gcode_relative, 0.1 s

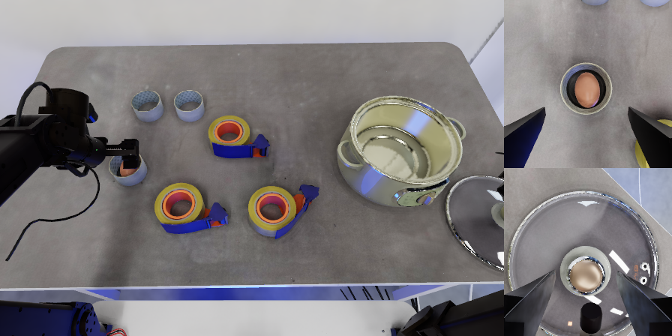R 255 -580 80, 22 -25 -94, -74 -68 0, 68. L 346 315 112, 40 1 -91, 3 -100 0, 89. Camera -8 -4 687, 51 1 -86, 2 -100 0

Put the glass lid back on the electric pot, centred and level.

T1 G91 G1 X0.0 Y0.0 Z-5.7 A0.0 B0.0 C0.0 S65.6
T2 G91 G1 X0.0 Y0.0 Z0.0 A0.0 B0.0 C0.0 S90.2
